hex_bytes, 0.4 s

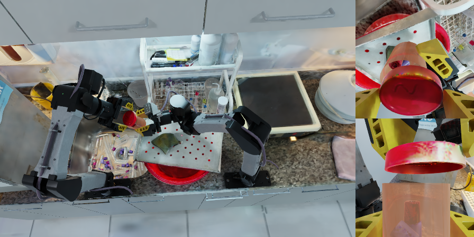R -173 732 382, -97 0 -23, -23 -9 97, 50. L -200 674 378, 54 82 16, 33 -39 86, 58. Camera 967, -2 88 48, 100 2 0

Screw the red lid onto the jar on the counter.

800800800800800800AF680A7FA87181A8057FF91C
